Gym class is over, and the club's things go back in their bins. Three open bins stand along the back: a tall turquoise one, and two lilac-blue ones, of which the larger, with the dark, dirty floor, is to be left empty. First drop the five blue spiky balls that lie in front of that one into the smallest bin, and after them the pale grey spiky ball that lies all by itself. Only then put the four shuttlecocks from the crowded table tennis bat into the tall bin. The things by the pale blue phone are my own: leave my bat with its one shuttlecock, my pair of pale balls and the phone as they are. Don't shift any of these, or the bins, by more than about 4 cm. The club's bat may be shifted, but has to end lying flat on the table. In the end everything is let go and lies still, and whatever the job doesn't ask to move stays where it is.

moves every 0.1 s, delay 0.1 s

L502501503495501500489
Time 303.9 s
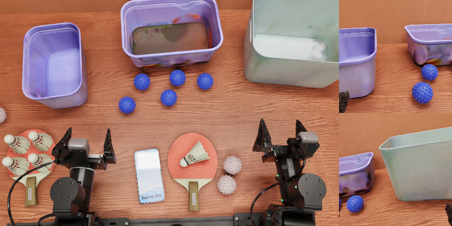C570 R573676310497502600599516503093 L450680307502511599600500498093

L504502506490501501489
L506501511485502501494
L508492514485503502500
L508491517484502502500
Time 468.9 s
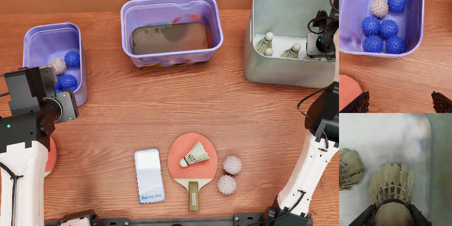C570 R619702376520595524598482489026 L433670321488582556598500521055

R503508495499500502531
R503508495499500502531
R503507495498500502517
R502502497
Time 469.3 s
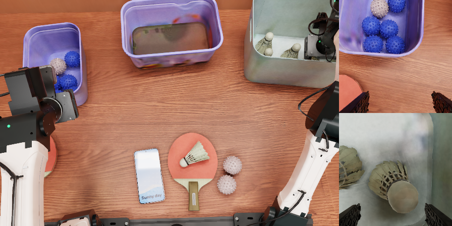C570 R620703375519595523598484489055 L433670321488582556598500521055

hold
hold
hold
hold
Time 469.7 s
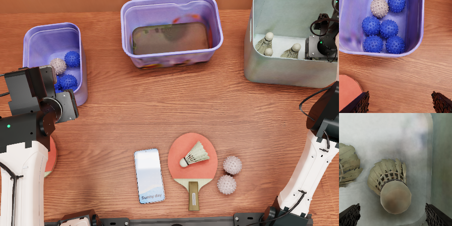C570 R620703374518596523598484489056 L433670321488582556598500521055

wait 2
R498484500502500499500
R495468499504501499500
R493446496508501498500
R492424495513502497500
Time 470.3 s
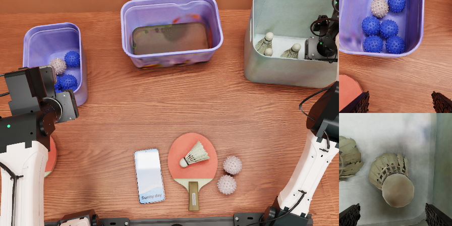C570 R620704373517596520598485490056 L433670321488582556598500521055

R495427497514502497500
R493422490516502497500
R490426481515501498500
R487427470516501499500
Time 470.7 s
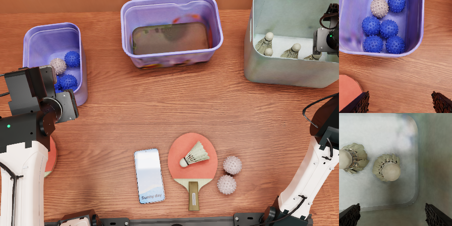C570 R618686370519594529598484488056 L433670321488582556598500521055

R486423466519500499500
R485424461520499498500
R486428458521499498500
R491451469514499499500
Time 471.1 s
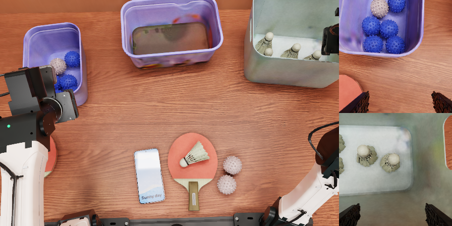C570 R614666360520587545598484487056 L433670321488582556598500521055

R495472483508499500500
R497490494503499500500
R498497496
R499496496
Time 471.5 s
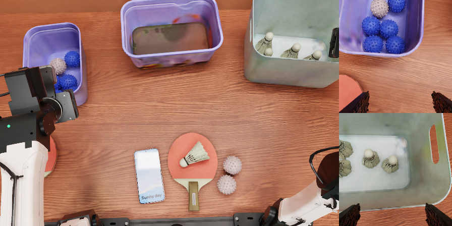C570 R612657355520583552598485486056 L433670321488582556598500521055

R499496496
R499494497
R500492497503501499500
R500491498503501499500
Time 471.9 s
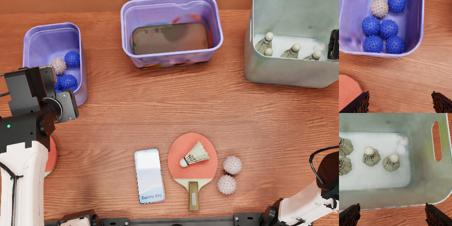C570 R612658355520583552598485487056 L433670321488582556598500521056

R500492498
R500496499
hold
hold
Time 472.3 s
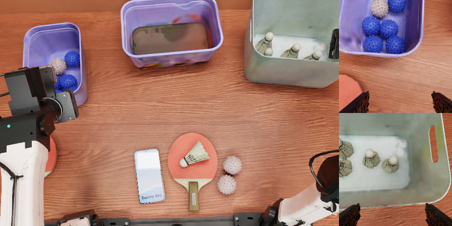C570 R612656354520582554598485486056 L433670321488582556598500521056

hold
hold
hold
hold
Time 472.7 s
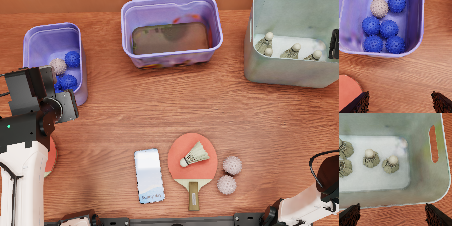C570 R612656354520582554598485486056 L433670321488582556598500521056

hold
hold
hold
hold
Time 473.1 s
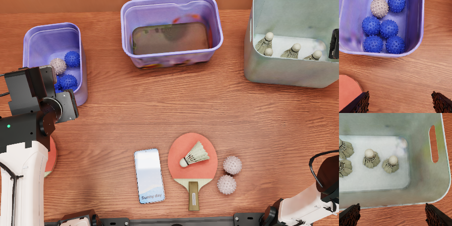C570 R612656354520582554598485486056 L433670321488582556598500521056

hold
hold
hold
hold
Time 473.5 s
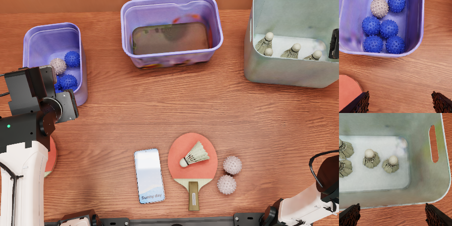C570 R612656354520582554598485486056 L433670321488582556598500521056

done
